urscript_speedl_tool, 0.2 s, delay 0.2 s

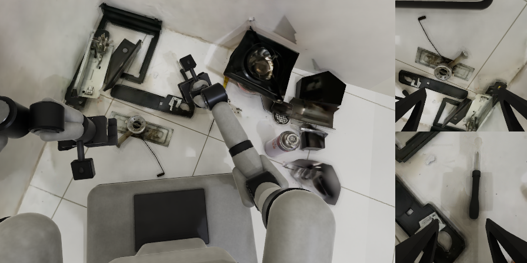R 37 844 392, -30 82 49, 86 1 51, 57. L -212 661 142, 3 100 -1, -99 3 -12, 89. Camera 937, 8 97 25, 100 -8 0

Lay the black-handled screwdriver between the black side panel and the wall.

halt
